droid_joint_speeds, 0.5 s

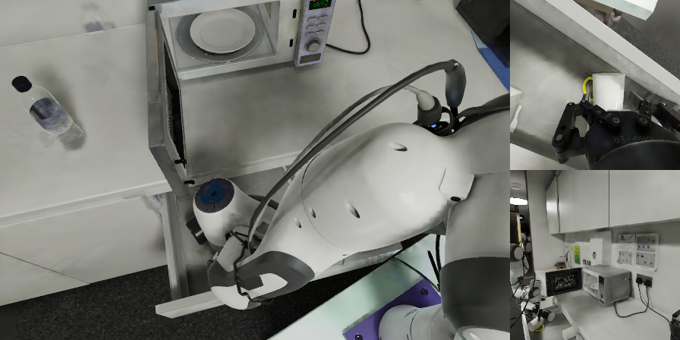R joints 27 14 8 -144 3 153 15, 354 253 285, -12 -2 -99, -27 96 1, 88. Camera 170 305 1118, 40 -23 -89, -50 -86 -1

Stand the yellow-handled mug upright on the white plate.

[0.00, 0.12, -0.01, 0.01, -0.01, 0.12, 0.00, 0.00]
